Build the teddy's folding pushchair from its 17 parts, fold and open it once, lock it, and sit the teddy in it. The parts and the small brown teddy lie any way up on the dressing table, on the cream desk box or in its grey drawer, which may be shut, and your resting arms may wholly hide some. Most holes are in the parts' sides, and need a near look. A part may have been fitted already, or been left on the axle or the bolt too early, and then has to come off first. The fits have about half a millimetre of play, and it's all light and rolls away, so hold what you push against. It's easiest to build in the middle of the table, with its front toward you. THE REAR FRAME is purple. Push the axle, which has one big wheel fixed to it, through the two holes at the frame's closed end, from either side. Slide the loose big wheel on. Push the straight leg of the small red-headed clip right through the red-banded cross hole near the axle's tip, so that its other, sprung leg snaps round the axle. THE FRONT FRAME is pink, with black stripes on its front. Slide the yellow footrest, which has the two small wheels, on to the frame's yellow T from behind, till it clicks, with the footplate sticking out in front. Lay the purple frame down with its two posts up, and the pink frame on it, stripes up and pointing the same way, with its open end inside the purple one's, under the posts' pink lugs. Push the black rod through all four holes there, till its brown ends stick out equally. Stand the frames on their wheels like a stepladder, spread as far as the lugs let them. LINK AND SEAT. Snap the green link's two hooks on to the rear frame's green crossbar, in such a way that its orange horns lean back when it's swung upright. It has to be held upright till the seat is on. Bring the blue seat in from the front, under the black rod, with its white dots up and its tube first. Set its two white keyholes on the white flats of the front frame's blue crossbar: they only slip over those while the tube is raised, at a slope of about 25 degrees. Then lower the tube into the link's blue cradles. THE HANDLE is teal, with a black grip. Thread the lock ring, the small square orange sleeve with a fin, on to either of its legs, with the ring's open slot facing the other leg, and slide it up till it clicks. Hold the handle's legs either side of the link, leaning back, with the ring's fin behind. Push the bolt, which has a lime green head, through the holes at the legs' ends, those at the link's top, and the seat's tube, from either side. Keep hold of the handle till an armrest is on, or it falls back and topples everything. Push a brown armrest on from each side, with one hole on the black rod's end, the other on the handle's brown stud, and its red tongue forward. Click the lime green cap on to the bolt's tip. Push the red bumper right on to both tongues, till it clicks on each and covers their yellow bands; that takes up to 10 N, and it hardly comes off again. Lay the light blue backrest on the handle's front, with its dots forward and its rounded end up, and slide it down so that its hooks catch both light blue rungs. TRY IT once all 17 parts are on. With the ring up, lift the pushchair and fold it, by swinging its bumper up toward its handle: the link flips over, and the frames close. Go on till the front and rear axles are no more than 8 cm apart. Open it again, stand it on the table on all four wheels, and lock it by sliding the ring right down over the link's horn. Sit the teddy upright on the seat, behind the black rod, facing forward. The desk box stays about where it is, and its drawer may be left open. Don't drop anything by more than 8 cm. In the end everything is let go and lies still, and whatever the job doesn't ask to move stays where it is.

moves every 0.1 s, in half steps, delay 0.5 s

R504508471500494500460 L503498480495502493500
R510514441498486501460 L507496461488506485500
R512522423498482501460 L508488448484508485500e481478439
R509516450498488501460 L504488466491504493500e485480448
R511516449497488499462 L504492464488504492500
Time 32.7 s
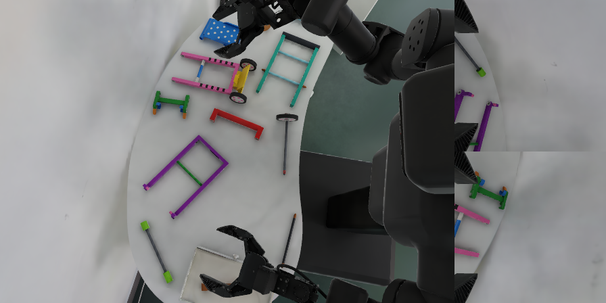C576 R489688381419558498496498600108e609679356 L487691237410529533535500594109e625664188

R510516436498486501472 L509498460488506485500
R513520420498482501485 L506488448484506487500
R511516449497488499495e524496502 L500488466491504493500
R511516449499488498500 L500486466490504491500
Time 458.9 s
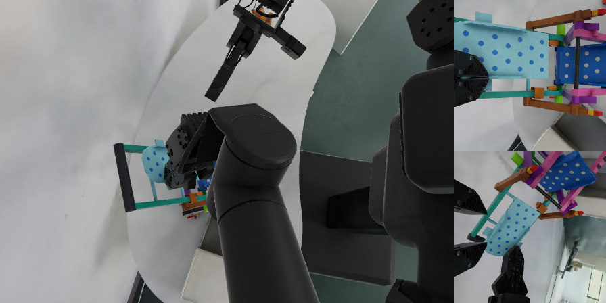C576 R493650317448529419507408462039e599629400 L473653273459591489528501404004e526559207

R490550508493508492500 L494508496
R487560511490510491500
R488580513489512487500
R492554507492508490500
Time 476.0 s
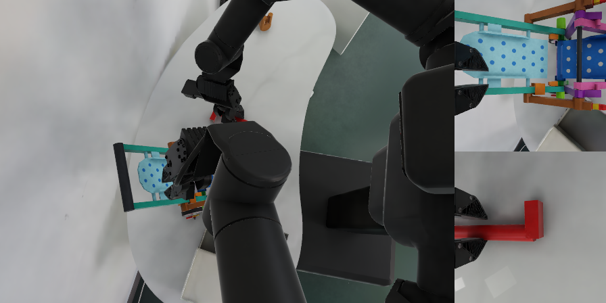C576 R514737335527596495539494592023e537609363 L473656270459591490525500403020e525560204

hold
hold
hold
R501470497 L492498479
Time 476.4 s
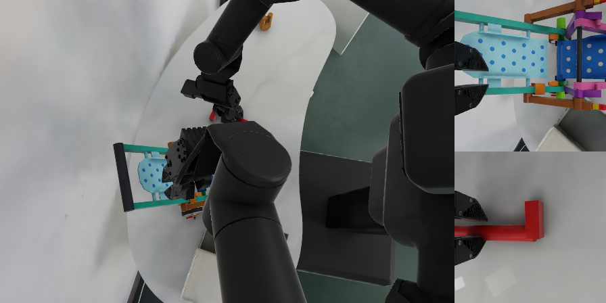C576 R513737336527596495539493592020e537608362 L473656270459591490525500403020e525560204

R501440497 L484498459
R495436498499502503490 L484500457
R496436495501508502490e507436497 L495504474501508502507
R504430488500512500490e509430495 L503508484501516504507
R500424487501510502490 L507510485503518503505
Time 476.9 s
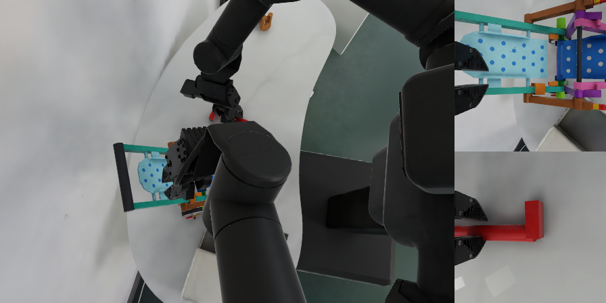C576 R514736335527596496539493592020e537606362 L473656269459591490525500403020e526560202

R500450494501506502490 L505506490503510501500
R502452493501508502490 L509506496501512504500
R506438487500512500490 L513510506502520506500
R503424484500512500490 L519514504503524503500
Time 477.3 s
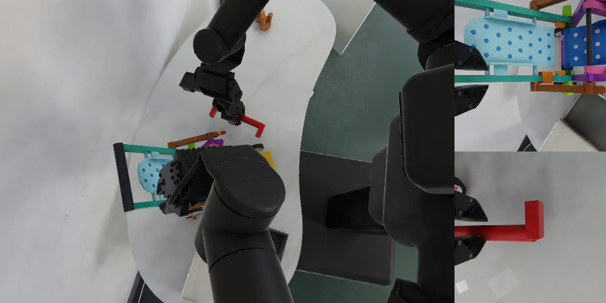C576 R514724334527596494543494590020e539598363 L471656263458590492521501402023e527560197

R499450492501506502490 L511508500503516501500
R500452489501508502490 L511508500501514504500
R506440481500514500490 L513508506502520506500
R504428477498514501490 L519512506503524503500
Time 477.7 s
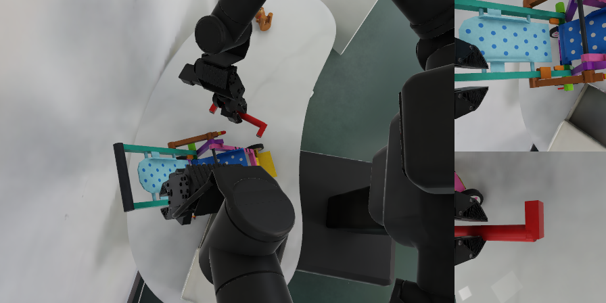C576 R514713332526596493548493587020e542588364 L472657262455589498510503401026e529561192

R501452487499508503490 L511508502503514501500
R504456477501512502490 L511508500501514504500
R511448462500522500490 L513510506504522505500
R510442458500522500490 L519514504503524503500
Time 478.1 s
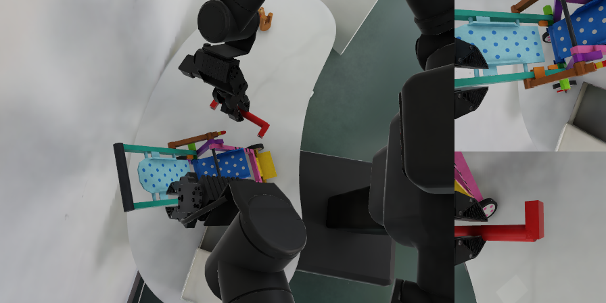C576 R515702329526596491555493583020e546579365 L475659263453588506496505400026e530562188

R513458448501524502490 L519514504504526505500
R518472435501530502490 L524514506504530505500
R518484451500520500490 L518512502501520504500
R516492451500520500490 L517512504502522506500
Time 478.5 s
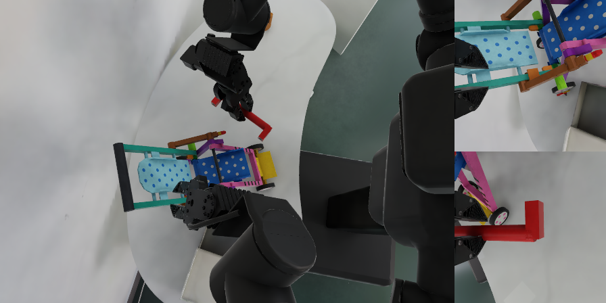C576 R516692324525596488564493577020e550572364 L477661264452586515483507402026e531563184

R517498438500530500490 L522514509505530507500
R518496452500518500490 L518514502503520501500
R514496458500520500490 L516514503503520503500
R514498448500532500490 L520514507505530507500
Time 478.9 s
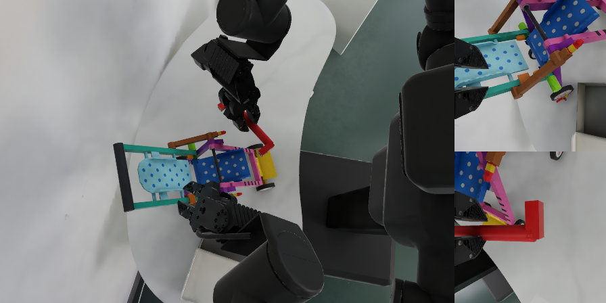C576 R519684314522596484577493563020e554564361 L481663265453584526464509407026e533565179

R515498439500534500490e491498482 L529520504504534505500
R508498441503534501490e489506487 L526518505505536507500
R485498454500520500490 L526518505505534507500
R466500468497506499490 L526520505504532505500
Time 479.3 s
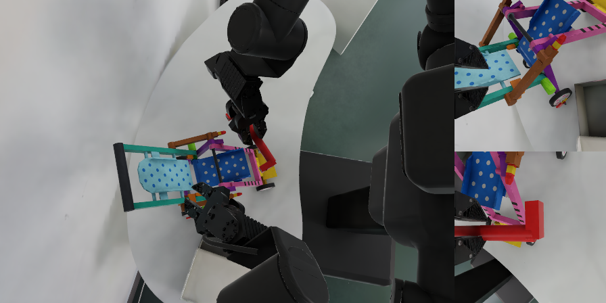C576 R522684304519596480587493548020e554561356 L485666267455582536448509415026e534567175

R468500484 L519514504503520501500
R491500493 L518516502503520503500
Re496516517 L522516507505530507500
Re495518521 L527522505503532503500
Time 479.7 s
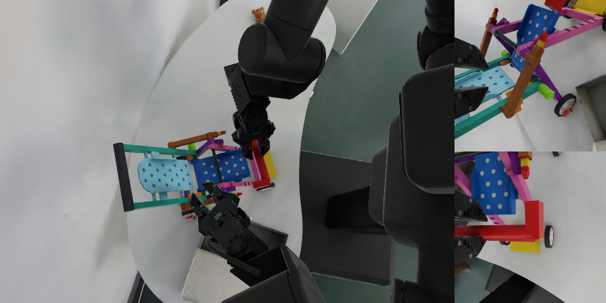C576 R523684293513596477596493526020e552560352 L489668269461578550428509431026e536571170

R500498496 L522518502503526503500
R501498497 L513516501503520503500e499524485
L507510502503510501500
L507508502501510502500
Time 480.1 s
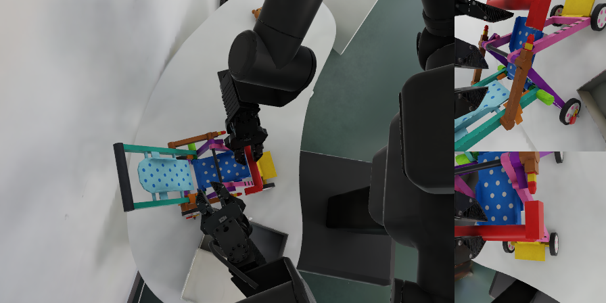C576 R518684291513596476597493524020e550562351 L493671270469574559416507447026e536574167

Re496516517 L510508503501516504500
Re494518519 L511510502503516503500
R502500495 L509512501503514501500
L507510502500510500500
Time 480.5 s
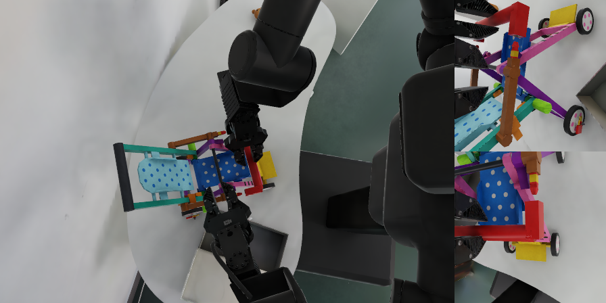C576 R518684290513596475597493524020e549564353 L498674271478572566407506463026e536578164

L502506499
hold
hold
hold
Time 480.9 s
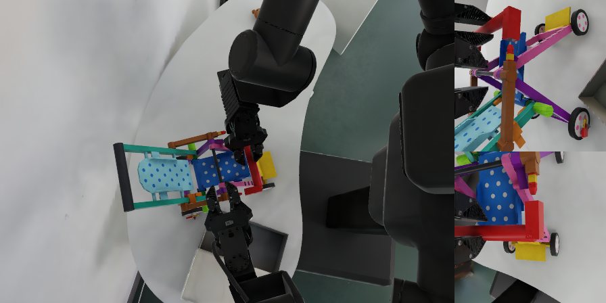C576 R518684291513596475597493524020e549566355 L500675272483571569404504473026e536580164

hold
hold
hold
L498510511
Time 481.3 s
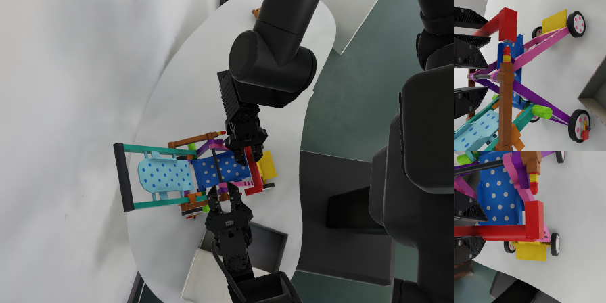C576 R518684290513596475597493524020e549566355 L500675272485571569403504476026e535580164

L496518519
L499522520
L500518517
L500512511
L499510509
L497510510
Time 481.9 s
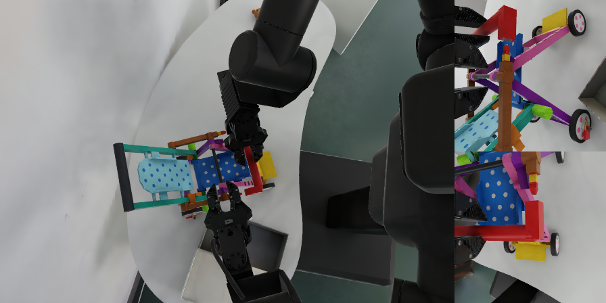C576 R518684290513596476597493524020e549566355 L500677274485571569403504476026e534580165

L498510511
L497508510
L498506507
L498506505
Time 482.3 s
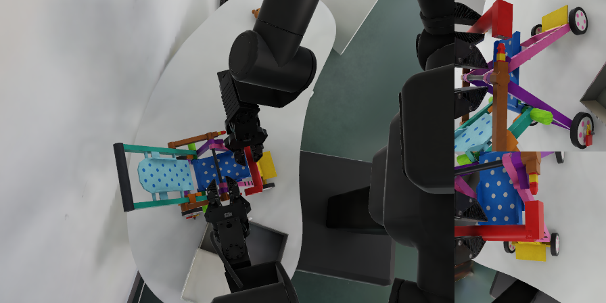C576 R518684290513596476597493524020e549566355 L500680276486571569403504476026e530581169

L500504504502500499475
L499502503502500499475
L500500500500500500483
L500500500500500500485
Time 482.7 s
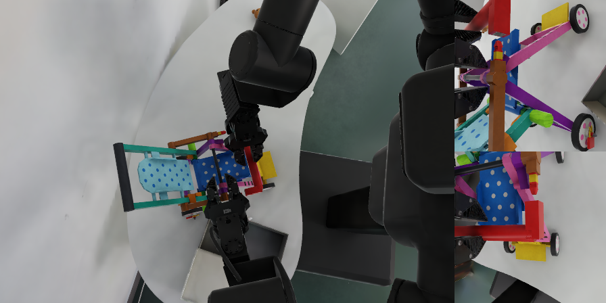C576 R518684290513596476597493524020e549566355 L499682278486571569403504476026e527582171

L500500500500500500485
L500500500500500500485
hold
hold
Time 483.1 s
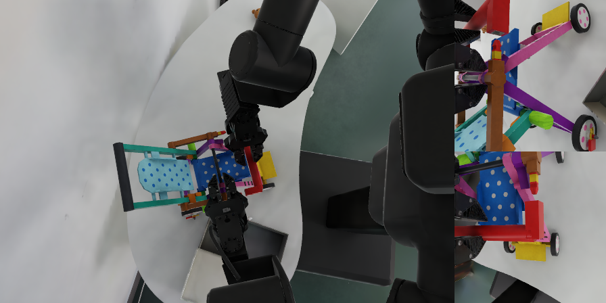C576 R518684290513596476597493524020e549566355 L499682279486570570403504476017e527582172

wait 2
R496500500498500501490
R491498499496498501490
R493500498
R494500500
R489500500
R485500499
R487502499
R489502498e493512505
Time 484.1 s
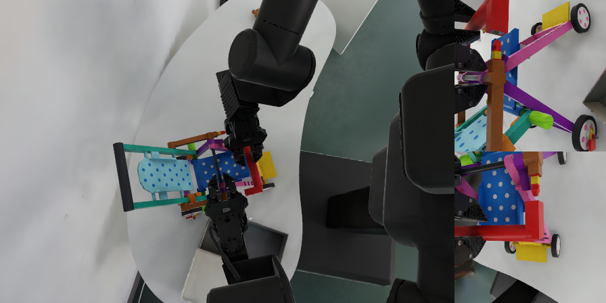C576 R518684290513596474597494525020e549567356 L499682279486570570403504476017e527582172

R486500497e493514505
R485500495
R488500496
R491500499
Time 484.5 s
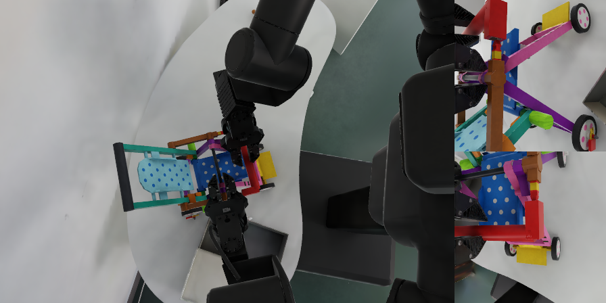C576 R516683290513596474597494525020e548567356 L499682279486570570403504476017e527582172

R493500498
R493500498
R496500500
R496500500
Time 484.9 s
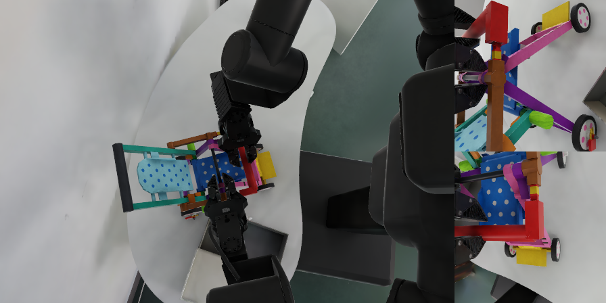C576 R515684290513596474597493525020e547569356 L499682279486570570403504476017e527582172

R496500500
R496500500
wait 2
R490500497
R489500498
R489500498502500499490
R488500496
R490500495
R486500497502500499490
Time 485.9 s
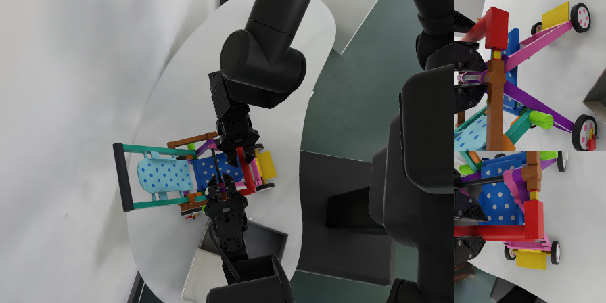C576 R513684289512596474597494525020e547569356 L499682279486570570403504476017e527582172

R484500497e489518500
R484500497e491518504
R492500497 L504500500
R493500498 L504500500
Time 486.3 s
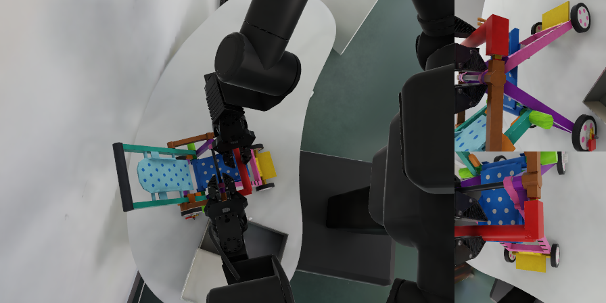C576 R511684289513596475597494525020e546570354 L499682279486570570403504476017e527582172

R494500500 L505500502
R496500500 L505500502
R496500500 L507500502
R496500500 L507500502
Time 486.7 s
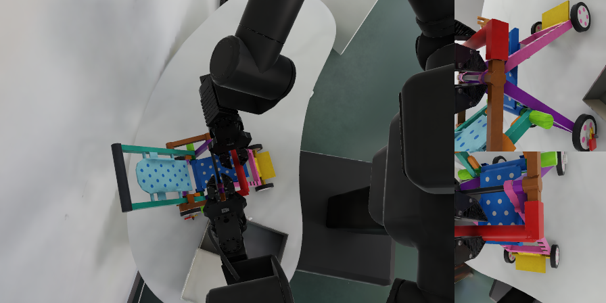C576 R510684288514596476596492525020e544572354 L498682279485570569403503476017e527582171

R496500500 L507500502
R496500500 L505500502
R496500500 L504500500
R496500500 L504500500
R496500500 L504500500
R496498500 L504500500
R496498500 L504500500
R496500500501500502517 L504500500
R496500500501500502517 L504500500
R496498500501500502514 L504500500
R496498500500502500506
L496500500
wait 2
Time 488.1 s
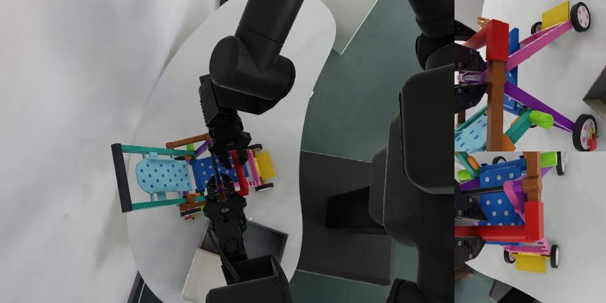C576 R509684288514596476596492525026e544572354 L499682279486570570403504476017e527582171

hold
hold
hold
hold
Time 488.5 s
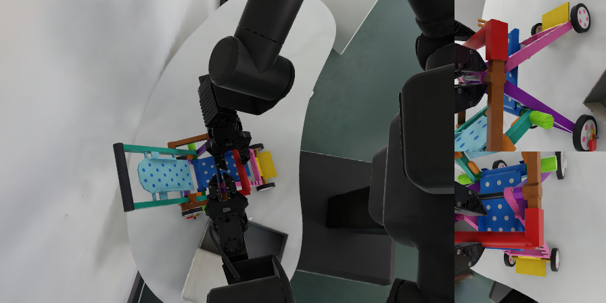C576 R509684288513596476597493525037e544572354 L499682279486570570403504476016e527582171

hold
R503486501
R503470501
R502446499
R502430499
R502454499
R502484499
R506502500
R506502500
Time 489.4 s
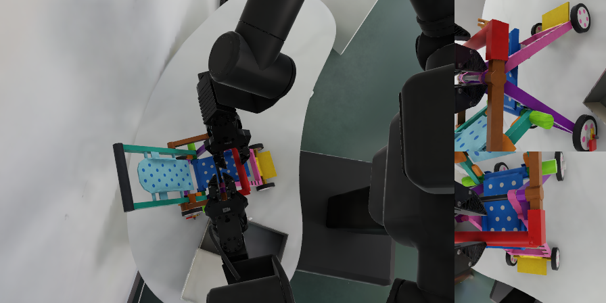C576 R509678288513596476597493524037e546570354 L499682279486570570403504476016e527582172

R504502500
R504502500
hold
hold
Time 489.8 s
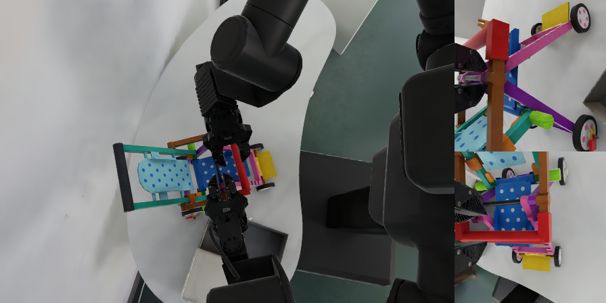C576 R508672288513596476597493524037e548566355 L499682279486570570403504476016e527582172

hold
hold
L500500500501500502514
L500500500500500500507
L502500499500500500505
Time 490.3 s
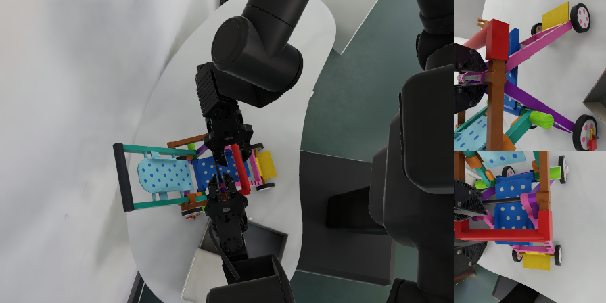C576 R509672288513596476597493524037e548566355 L499682279486570570403504476016e527582172

hold
hold
hold
L501476502
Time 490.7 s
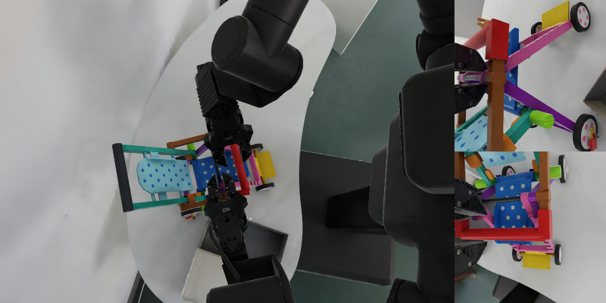C576 R509672288513596476597493524037e548566355 L499682279485570570403504476020e527582172

L500454500
L499462503501500502540
L497484503501500502540
L500498500500500500540
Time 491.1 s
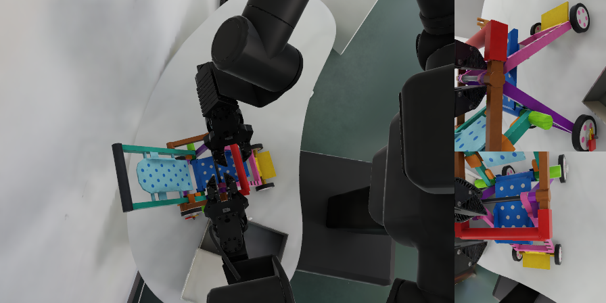C576 R509672288513596476597493524037e548566355 L499682279486570569403504476023e527582171

L500500500500500500536
L500500500500500500525
L500498500500500500515
L500498500500500500506
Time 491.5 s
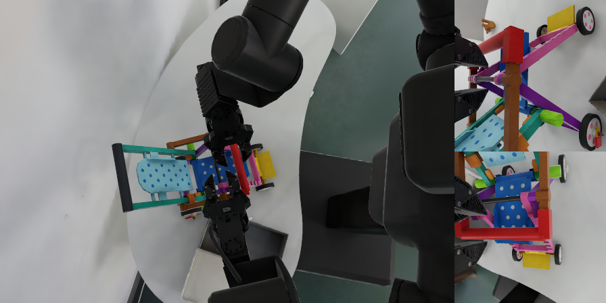C576 R509672288513596476597493524037e548566355 L499677279485570570403504476050e529579170

hold
hold
hold
hold
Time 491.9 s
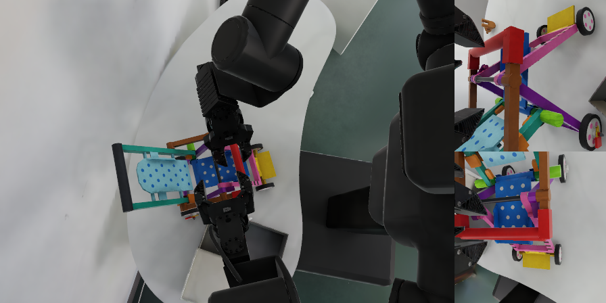C576 R509672288513596476597493524037e548566355 L499677279485570570403504476083e529579170

L508508521
L517514539499500503500
L518514532
L519514527
L512514527
L514514527
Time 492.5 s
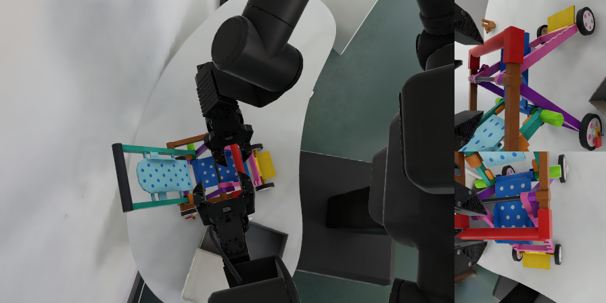C576 R509672288513596476597493524037e548566355 L499677279485570570403503476086e529579171

L510510522500500500500
L504506511
L502510506
L501514504
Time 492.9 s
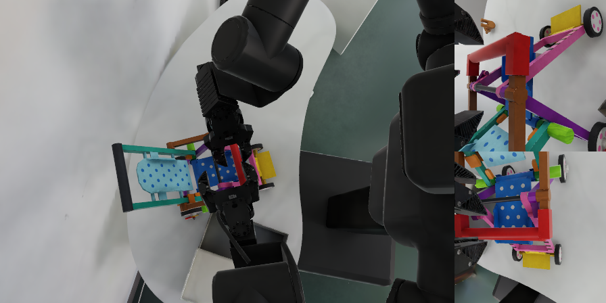C576 R509672288513596476597493524037e548566355 L502679286484570569403502476086e524579177

L501518504
L500518504
L500518504
L501512502
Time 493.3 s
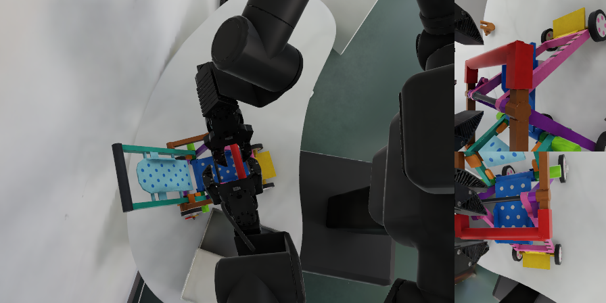C576 R509672288513596476597493524037e548566355 L504680289484570569403502476086e521580180

L500506500499500503460
L498502501499498503460
L503502501500500500460
L503502501500500500460
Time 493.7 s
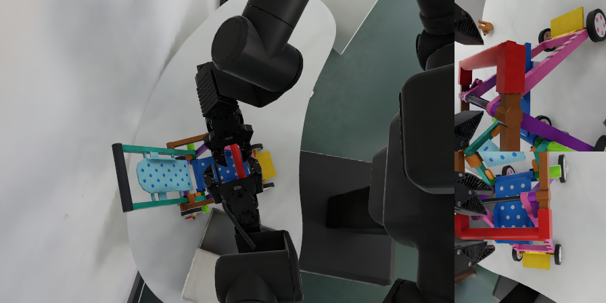C576 R509672288513596476597493524037e548566355 L504683290484570569403502476086e520581182

L500502500500500500460
L498502501500500500460
hold
hold
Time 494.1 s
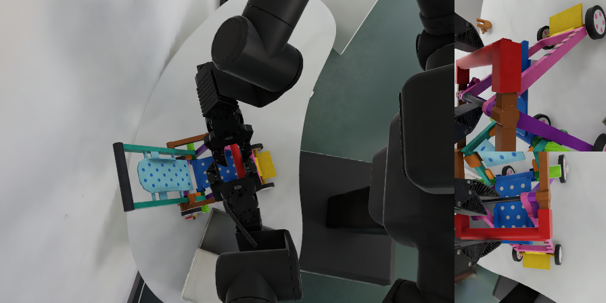C576 R509672288513596476597493524037e548566355 L504684290483571569403501475069e519582182

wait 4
L499502498500500500517
L499502498500500500517
L499502498500500500515
L500500500500500500506
hold
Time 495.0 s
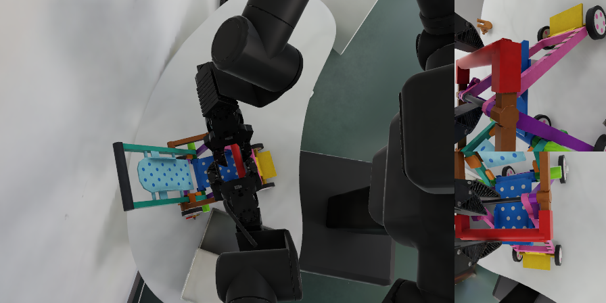C576 R509672288513596476597493524037e548566355 L504684290483570569403501475070e519582183

hold
hold
hold
hold
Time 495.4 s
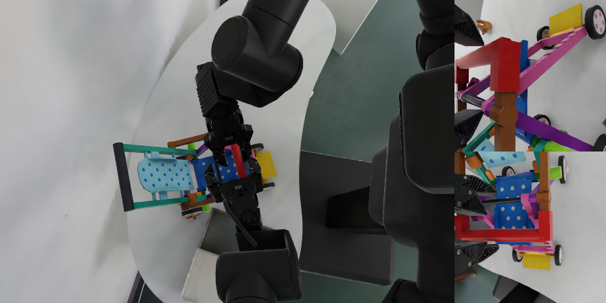C576 R509672288513596476597493524037e548566355 L504684290484570569403501476084e519582182

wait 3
R487494500495514493500 L503490490
R477488500491528486500 L505478479
R467486502490534485500 L507462463
R468488501489534483500 L508450454
R479494501492520490500 L504464471
R479494501492520490500 L523484500501500502460
R476488498490528485500 L550498513498500501460
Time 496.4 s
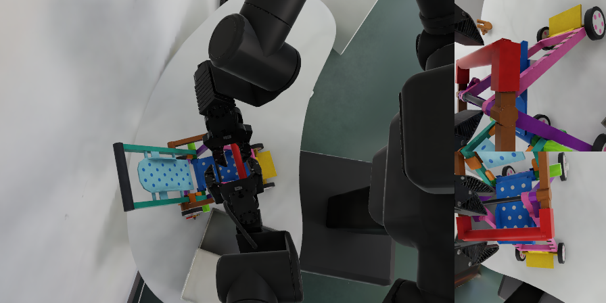C576 R508672288515595473598490518037e548567355 L505683289484570569403502476085e521581181

R467486502487534483500 L541500512498502501462
R467486502487536483500e490528514 L517500506500502500480
R467488502489536483500 L503500501500500500491
R467486498487534483500
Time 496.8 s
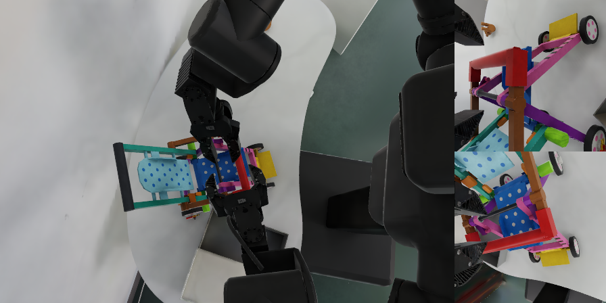C576 R503669288518591463598481500037e547570357 L506677283483570569403501475081e528578173

R467486498487534483500
R468486499487534483500
R466486500488534485500
R467486502488534485500
